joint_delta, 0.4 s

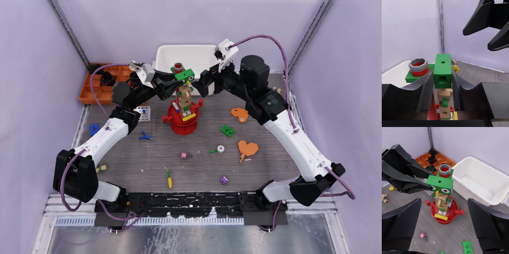R joints 33 79 93 -24 -11 -2, 333 -42 430, 70 70 -14, 71 -70 -1, 86. L joints -21 81 58 44 38 -11, 364 50 381, 47 -84 28, -87 -49 -3, 30. Camera -171 7 968, 49 -1 -87, -1 -100 0

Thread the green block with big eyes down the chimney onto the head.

R500500500500500500501 L496513455540491504484
